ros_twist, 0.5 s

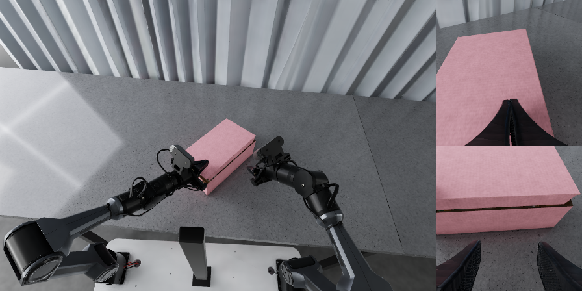R 282 -161 173, 58 46 -68, 65 -76 4, 50. L 291 9 144, 69 -64 -34, -67 -74 4, 0. Camera -100 -31 834, 56 -1 -83, 3 -100 3

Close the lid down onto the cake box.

right_twist: {linear: {x: 0.001, y: 0.000, z: 0.000}, angular: {x: 0.00, y: 0.00, z: 0.00}}
right_gripper: {position: 0.050}
left_twist: {linear: {x: -0.011, y: -0.003, z: -0.056}, angular: {x: 0.00, y: 0.00, z: -0.01}}
left_gripper: {position: 0.000}
